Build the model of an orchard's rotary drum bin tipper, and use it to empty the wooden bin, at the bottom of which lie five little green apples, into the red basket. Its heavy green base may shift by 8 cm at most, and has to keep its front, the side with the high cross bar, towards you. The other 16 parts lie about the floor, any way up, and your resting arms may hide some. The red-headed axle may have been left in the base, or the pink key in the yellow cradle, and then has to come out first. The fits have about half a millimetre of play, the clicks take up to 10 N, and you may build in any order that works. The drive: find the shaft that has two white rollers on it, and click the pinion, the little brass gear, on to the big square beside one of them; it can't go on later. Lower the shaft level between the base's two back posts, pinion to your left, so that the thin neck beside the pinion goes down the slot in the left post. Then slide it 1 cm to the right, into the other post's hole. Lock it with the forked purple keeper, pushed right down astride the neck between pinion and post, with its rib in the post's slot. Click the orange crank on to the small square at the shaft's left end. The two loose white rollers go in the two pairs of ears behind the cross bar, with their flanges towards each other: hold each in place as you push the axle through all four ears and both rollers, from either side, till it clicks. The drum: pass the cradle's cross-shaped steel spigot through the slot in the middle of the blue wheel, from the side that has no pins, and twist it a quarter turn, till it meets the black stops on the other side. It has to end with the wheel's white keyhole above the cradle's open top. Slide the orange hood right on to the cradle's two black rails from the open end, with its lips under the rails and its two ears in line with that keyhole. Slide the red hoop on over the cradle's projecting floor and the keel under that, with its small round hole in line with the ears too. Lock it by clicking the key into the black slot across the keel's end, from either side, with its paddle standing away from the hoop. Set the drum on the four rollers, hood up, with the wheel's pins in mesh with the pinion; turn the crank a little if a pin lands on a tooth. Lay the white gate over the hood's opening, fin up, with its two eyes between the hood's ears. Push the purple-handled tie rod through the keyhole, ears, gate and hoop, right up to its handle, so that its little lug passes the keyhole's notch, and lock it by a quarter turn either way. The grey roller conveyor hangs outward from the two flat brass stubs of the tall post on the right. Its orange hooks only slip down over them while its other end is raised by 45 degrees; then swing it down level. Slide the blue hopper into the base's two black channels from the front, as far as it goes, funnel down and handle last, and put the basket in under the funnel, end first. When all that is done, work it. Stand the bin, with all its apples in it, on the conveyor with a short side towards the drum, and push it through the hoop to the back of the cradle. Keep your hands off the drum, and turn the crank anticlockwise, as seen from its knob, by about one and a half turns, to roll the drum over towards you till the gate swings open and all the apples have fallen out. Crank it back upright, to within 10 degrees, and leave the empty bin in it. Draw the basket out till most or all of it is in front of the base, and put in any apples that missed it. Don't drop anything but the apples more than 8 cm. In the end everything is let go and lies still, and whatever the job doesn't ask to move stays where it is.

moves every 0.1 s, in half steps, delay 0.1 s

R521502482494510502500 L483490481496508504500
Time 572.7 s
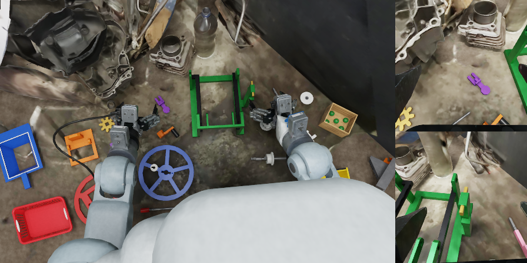C578 R551740335478558579597503525101e600684191 L453742328506558581600499494102e442687176

R543506463488520501500 L465478461492514505500
R552506452484524501500 L451470454489516507500
R552504452484524501500e502478468 L455468455489516507500e414448475
R552502454486522501500e514476473 L453468454491516507500e411440477
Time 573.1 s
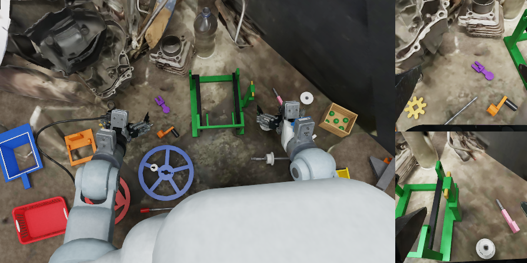C578 R559742327488565575599505511101e596682185 L446739320511563576599502484102e432681173

R550502454486520501500 L455470453491518509500
R550504454486522501500 L456474451489516509500
R551502456486524501500e504482478 L455472453489516507500
R552504454486524501500e515480483 L455472453489516507500e427418486
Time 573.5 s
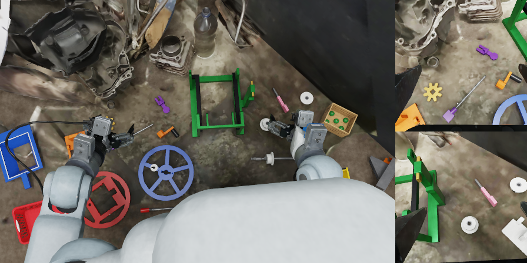C578 R570743318499572569600507494101e595678179 L437733311517569570596505471102e416669168

R551502456486522499500 L453472452489516507500e427410488
R552504454486522501500 L458472451489518507500
R552502454486522503500e503486484 L455472453489516509500
R554504454486524501500e515484489 L453472452489516509500
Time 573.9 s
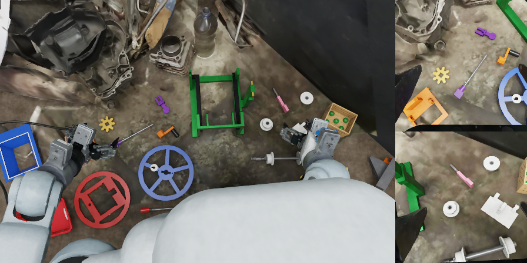C578 R580744308509580560597506477101e594676175 L428728301522576562591507459102e404652166

R555502456486522499500 L455472453489516507500e463414491
R551504456486522501500 L453472452489516507500e468416494
R554504454486524501500e512490495 L454476450489518507500
R549502460486522501500e522488500 L453478456489514507500
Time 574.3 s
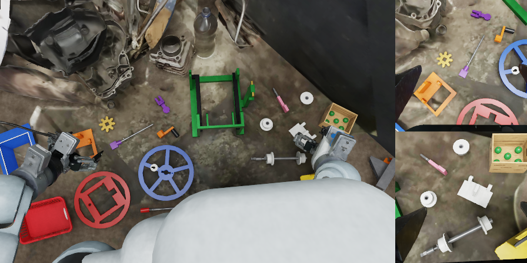C578 R590746300517585550593504462101e593674173 L421722292525580554586508449102e398638164

R543500467488516499500 L459482465491510507500
R534500474492512499500 L468484472494510506500
R519500485496508500500e532486504 L481492483496506504500e492468499
R515500487496506500500e546482507 L483492487498504504500e492468501
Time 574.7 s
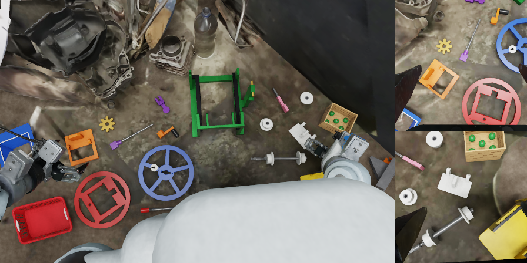C578 R599747292522589539586501449101e596673173 L414718284526585546580508441102e397630162

R515500485496506500500 L485492483498506502500
R515500485496506500500 L485492485496504502500
R515500489496506500500e539482511 L485496487496502502500
R513500489496506500500e555476516 L489496489498504502500
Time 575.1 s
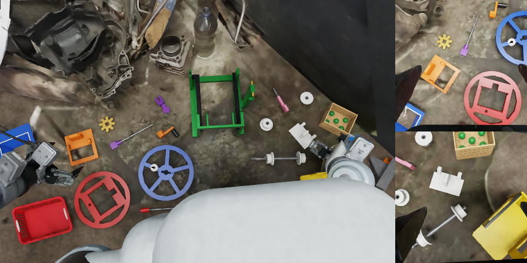C578 R601747290524590536584499446101e600671173 L411717282527586544578508438102e396626162

R513500489496504498500 L487496489498504502500
R509504489496504500500 L487494489498504502500
R509502491e543476513 L489494491e496480502
R506502494e543476513 L492498493e496482502
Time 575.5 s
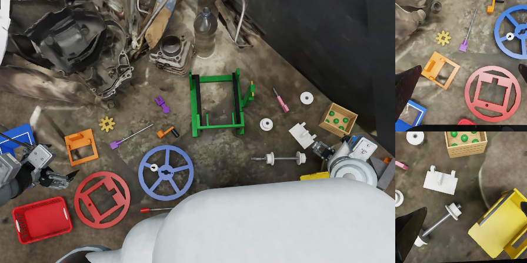C578 R604747287525591533582498442101e608668176 L409716279527587542576507436102e396624162

R504502494 L496500496
R500502496
hold
hold
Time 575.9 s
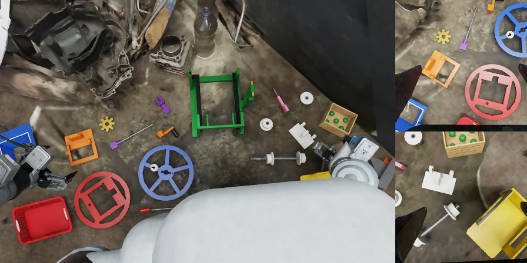C578 R604747287526591532582498443101e612665177 L409715279527587541576507435102e396622162

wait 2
R488518499497514512460 L499522514514500505487
R478536498496526522460 L498544528527500510487
R478540504498528524460e498520520 L504560524530498506490
R480540504498528524466e510512523 L502560526528496504500
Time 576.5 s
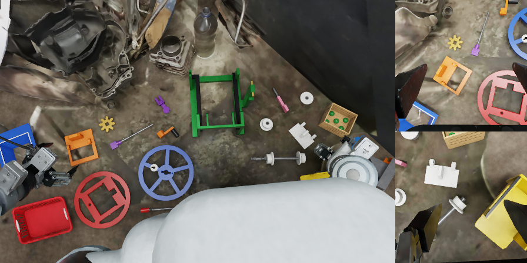C578 R601752286519594528574505433066e608669178 L408720283522582553575520437090e398624160

R482540503496528522478 L500564524522494502500
R478542502496528524489 L502564526518496499500
R476542502498528524500 L500564528514496499500
R478542502498530524500e477520506 L498562530510494499500
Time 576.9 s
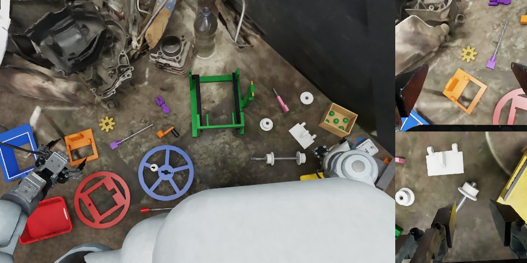C578 R596760286507597523558515420039e606673181 L408732290519572567577532444089e399632161

R476544502496530526500e477520508 L498562530506496498500
R482542505496528524500 L498562530502498496500
R478542504498528524500 L496562532
R478542502498528524500 L496562532498498498500e495554538
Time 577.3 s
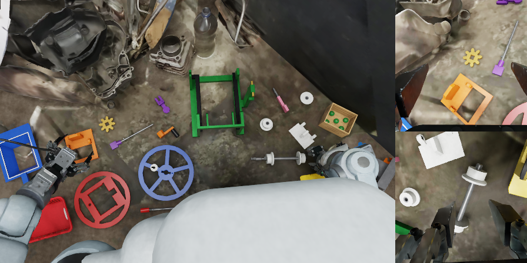C578 R590768287493598521537522410039e600678182 L408744296519569570579532447089e396641168

R478544500496528524500 L498562532494498498500e495554542
R478544502496530524500 L498562532490498497500
R478542502498530526500e493510510 L498562532488500497500
R478542502498528526500e501504508 L498560532486502495500
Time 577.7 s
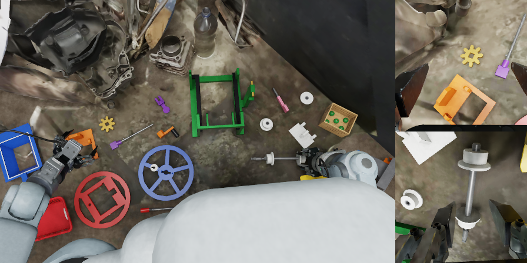C578 R584776287480595522512525404039e594682183 L407756302519571567580528447089e395651177

R492528497497514512500 L496562532484502495500
R498512498498504504500 L493560534482502497500
R498500504 L495560534482504497500
Re524492504 L495560534482504497500
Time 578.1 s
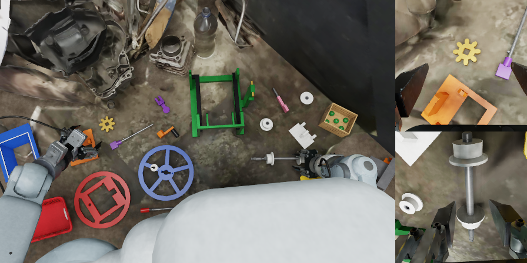C578 R583781287474594523501524403039e595682183 L407769309524578558579519442089e393660188

Re528490504 L495538520488502497500
L495532518488502497500
R496502498 L497538518486502497500
L496536522488502497500
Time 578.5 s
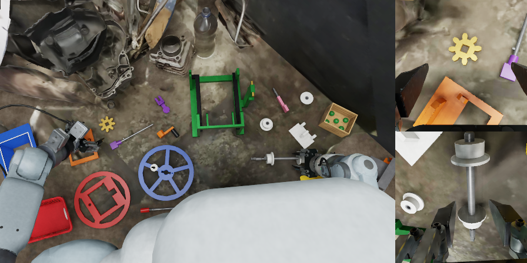C578 R583781287473594523501525403039e598681184 L407777313527583549578511439089e394666199

L497524512492502497500
Re516494501 L497520508494500498500
Re516492501 L499522508492500497500
L499520508492502499500
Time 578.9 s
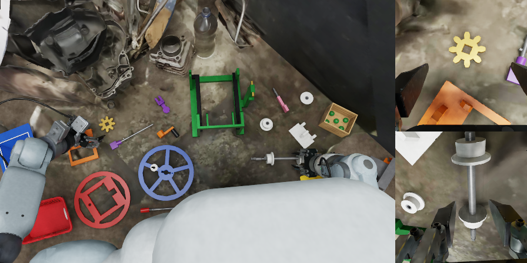C578 R582781288473593524501525403039e599680184 L407782316529585544578506438089e395670206

L497516510494502500500
L500516506
L500516506494500500500
L500516504494502498500
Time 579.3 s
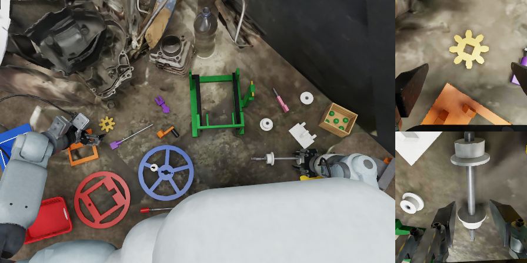C578 R582781287473594523501525403039e600680184 L406785317530586542578503437089e396672210

L499512508496502498500
L498508502
hold
hold
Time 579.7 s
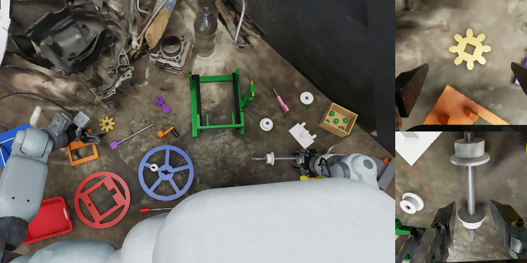C578 R582781287473594523501525403039e600680184 L406787318532587539577500436089e397673213

hold
R496522504498502498500
R491542509
R487530509
R491526507
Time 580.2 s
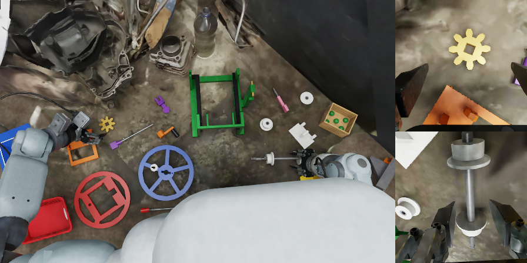C578 R581786288475594523501524403039e599682186 L406787318532587539577500436089e397673213

R493530510498500500500
R489530509e504512524
R493518508e509506517
R496514506
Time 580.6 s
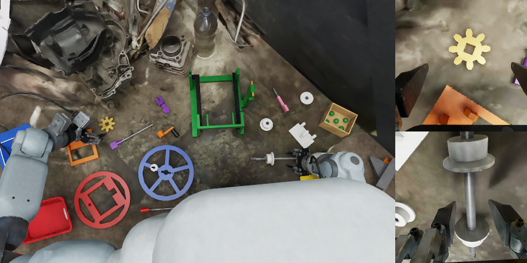C578 R580791289474594522501523403039e598684189 L406787318532587539577500436089e397673214

R495514508
R495516508
R495514508
R496510506
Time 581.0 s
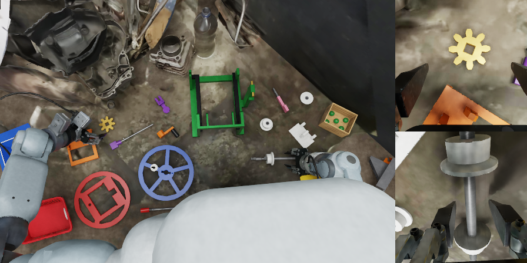C578 R579794290475594521501522403039e598685191 L406787318532587539577500436089e397673214

R496510506
R494512506
R494508506e509500509
R496502506500498502461e512498507
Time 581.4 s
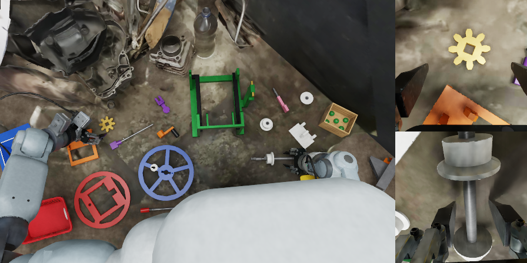C578 R579796290475594522500522403039e598685192 L406787318532587538577500436089e397673214

R502500504500498500461
R500498504500500500474
R500498504500500500489
R500498504500500500489
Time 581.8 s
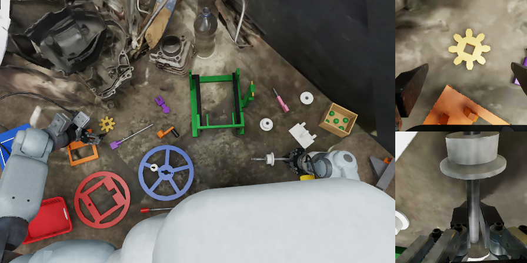C578 R578797290474594521501522402011e599685193 L406787318532587538577500436089e397673214

R500498504502500500489
R502498504
hold
hold
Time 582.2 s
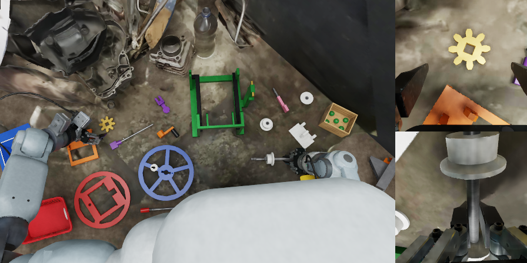C578 R579797290474594521501522403012e599685193 L406787318532587538577500436089e397674214

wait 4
L510520507
L515534513
L517536513
L507528515
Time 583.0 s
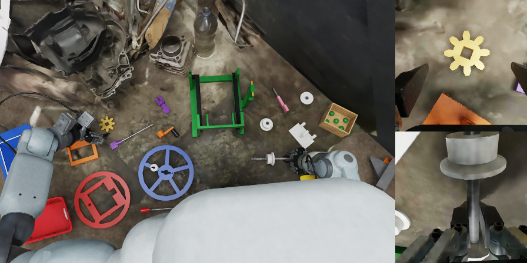C578 R579796291474594522501523403012e599685193 L409791319532587538577500436089e399676216

L505522512
L503516510
L501514508
L503512508
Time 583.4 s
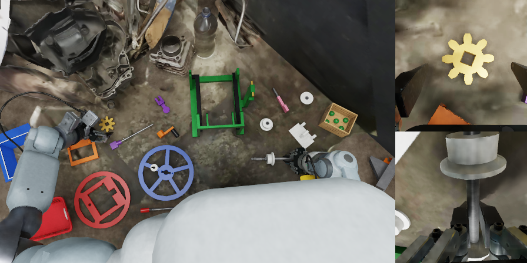C578 R579796291474594522501523403012e599685193 L410796321532587538577500436089e402679220

L504508506
L502508504
L502512506
L504512506
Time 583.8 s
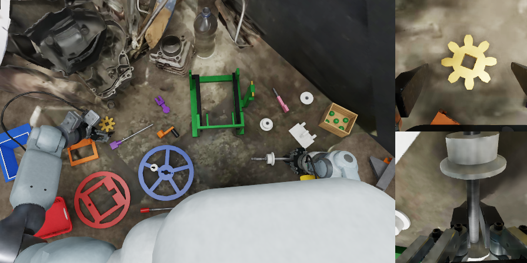C578 R579796291474594522501523403012e599685193 L411798322532587538577500436089e403680221

L502504504500498500460
L498500502500498502460
L498498502500500502460
L498498502500500500460
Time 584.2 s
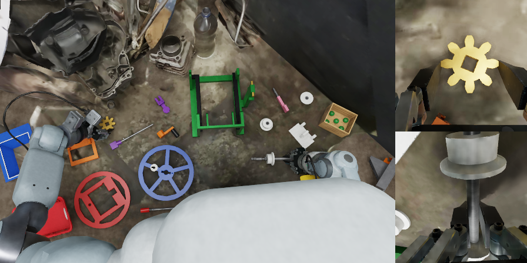C578 R579796291474594522501523403012e599685193 L411799323531587538577500437062e404681222

L500498500500500500460
L498498502500500500460
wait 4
R496470500 L502468500
R494442502 L506438500
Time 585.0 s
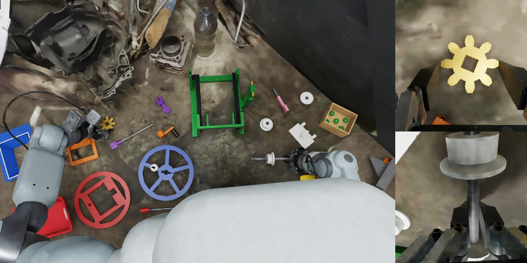C578 R578795291474594522501523403012e599685192 L411798322531587537577500437062e403680221

R477438512508500507490 L528430500503496490490
R460446521513500513490 L550438498503492482490
R448456518515498515490 L553448488499492482490
R448458520515498515490 L551448490499492482490
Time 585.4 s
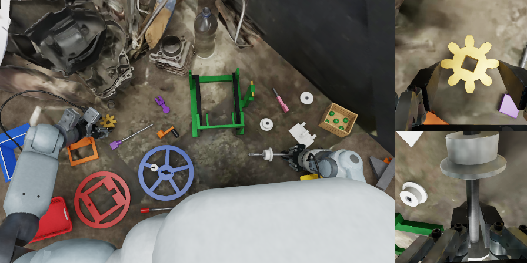C578 R573784294468591527500529404012e599683188 L417787321536585539580493440062e400677214

R448458518515500515490 L551446494501490482490
R448458520515500513490 L553448490501490482490
R448458518513500515490e503492488 L553446490501490482490
R446458520515498515490e509490491 L551446492501490482490
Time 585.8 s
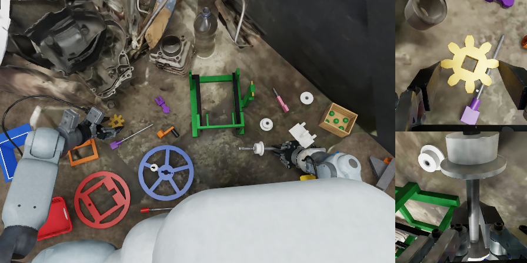C578 R562775298459583537496539408012e597682185 L427776319544580541583482447062e400676207

R448460518515498513490 L553446492501490482490
R445460516513498515490 L553448492501490482490
R444458518515498517490 L553448492501490482490
R446458520515500515490 L553446492501490482490
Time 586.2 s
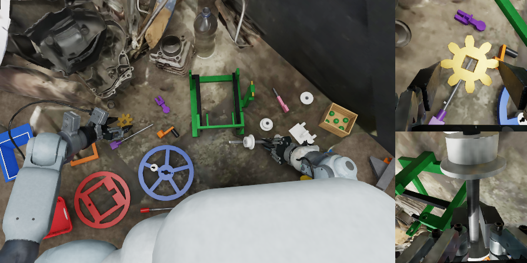C578 R551767303450574545492548413012e596681183 L437766317550574545584471453062e402676200

R446460518513500515490e508494499 L553446490501490482490e505490466
R443458518515498515490e516494501 L551446490501490482490e502488468
R447460516515498515490 L549448488499490482490
R445460516513498515490 L551448490499490482490
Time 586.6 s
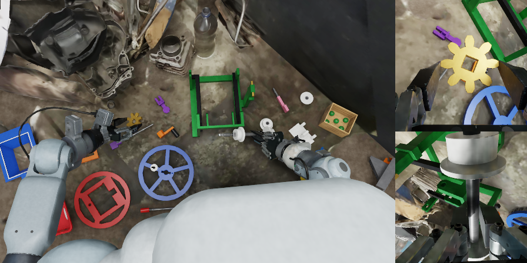C578 R541758308443563553487557419012e596681183 L447756315556567549582460460062e404675193

R446460518513498515490 L553446490501490482490
R444456522515498515490e507504511 L553446490501490482490e502486470
R444456522515500517490e513502513 L553446490499490482490e496480474
R446460520515498515490 L551448488499492484490
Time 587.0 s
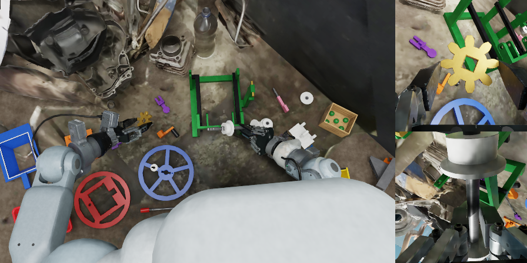C578 R530749312436550558481563425012e595682183 L457746313560559553579449467062e407674186

R444460520515498515490 L553446486501490482490
R446460522515500515490 L551446488501490482490e506486470
R446460520515500515490e514508523 L553446488499490482490e494480475
R446460520513498515490e524508530 L553448488501490482490
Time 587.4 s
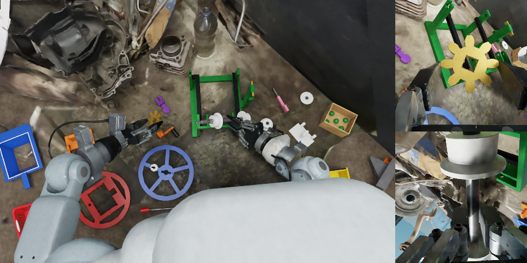C578 R519740317431536563474569433012e593684185 L467736311563552558575439473062e409672180

R467480508507496509490 L557446486502490480490
R488496501 L553446488499490482490e504484476
R500504500e523496510 L545448491501492484490e487478485
Re527494512 L543458487501494486490
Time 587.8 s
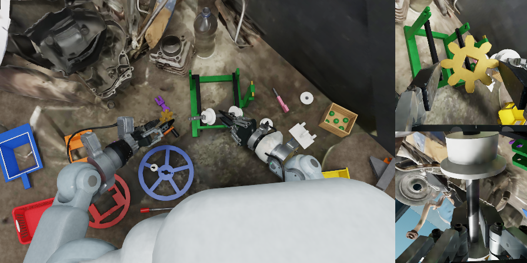C578 R514736318429529564470571436012e596685189 L477726309565543563568430479062e411671176

L535468489499494488490
L520478496501496492490e486486499
L516480497500498494490e476482504
L519484493500498496490
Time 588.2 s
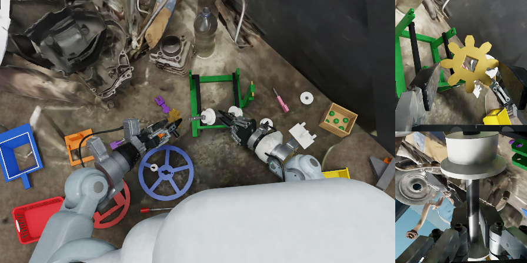C578 R514736318429529564471571436012e599684190 L482721308565539565564425481062e411669174

L520480496500496494490
Re514496507 L516482497500496494490
Re516496507 L514484497e486490503
L512486497500498494490e482488505
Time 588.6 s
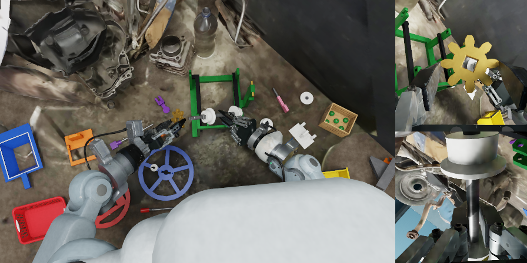C578 R514736319429529564471571436012e600684191 L486718307565537567562423483062e410668173

L514486495
L514486495500498496490
L508488499
L504494498
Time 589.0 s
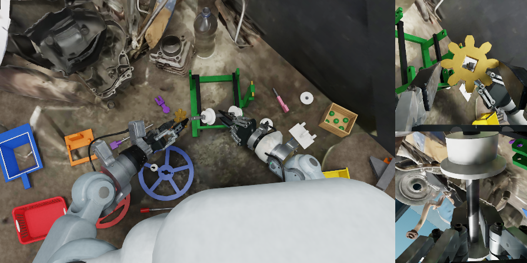C578 R514736318429529564471571436012e601684191 L488716306565535567560422483062e409666173

L502496500
L502496500
L502496500
L502496500
L502496500
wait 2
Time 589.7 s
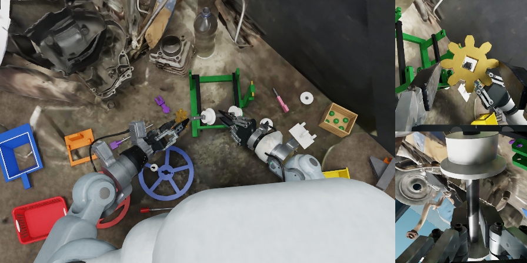C578 R514736318429529564471571436012e601684191 L488715306565535567560422483062e409666172

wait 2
L500500500494496498490
L498502500488492495490
L498500500486490495490
L498500502486490497490
L506502502492496497490e489498509
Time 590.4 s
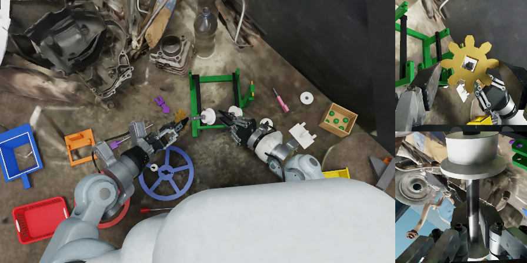C578 R514736318429529564471571436012e601684191 L488716306562539568558419494062e411667171

L512504503e483498517
L514510503
L512512503
L508510505
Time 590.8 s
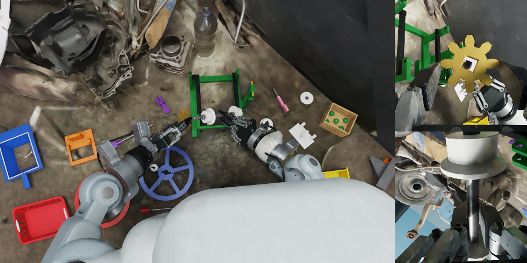C578 R514736318429529564471571436012e601684191 L490717307562540568557418496062e411668173

L504508504
L504508504
L504506504e491500509
L504506502e491500509
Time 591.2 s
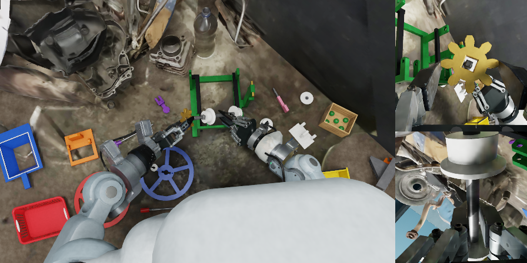C578 R514736318429529564471571436012e601684191 L492718307562539568557418496062e411669174

L504506502
L504508502
L502508504
L506510504
